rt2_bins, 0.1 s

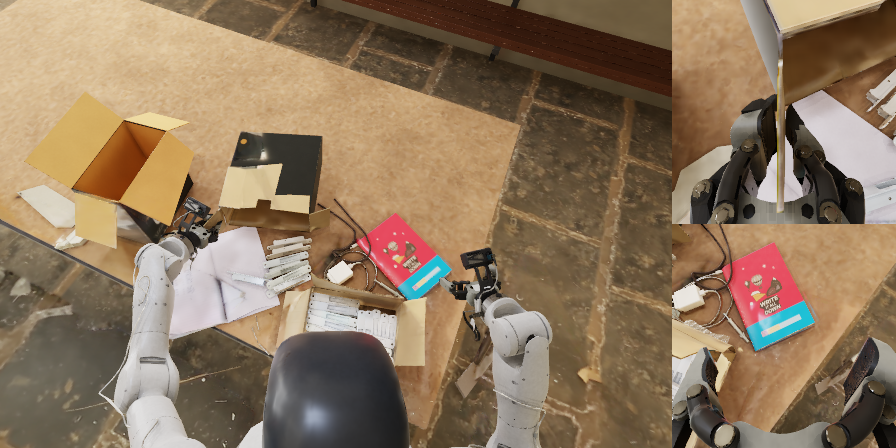R 458 -350 254, 78 20 -60, 24 -97 -1, 121. L 672 347 126, 77 -39 -50, -47 -88 -4, 3. Camera 70 -4 1225, 48 -1 -88, 0 -100 2

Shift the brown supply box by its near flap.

0 128 128 128 128 128 128 0 133 129 131 126 144 133 255
